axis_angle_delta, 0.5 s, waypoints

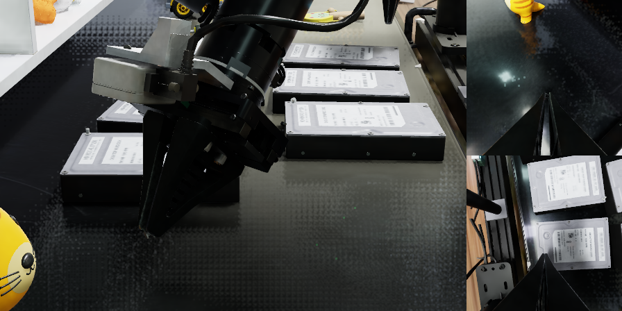R 105 -142 75, 7 40 -92, 98 -18 -1, 0. L 305 370 34, 40 54 -74, 82 -57 3, 5. Camera 209 866 270, 8 -93 -36, -100 -9 0

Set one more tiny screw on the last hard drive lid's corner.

right position: 0.0 0.0 0.0; rotation: 0.46 -0.88 0.08 0.1
left position: -1.2 -0.2 -1.9; rotation: -0.37 0.87 -0.33 4.0; gripper: 0.2
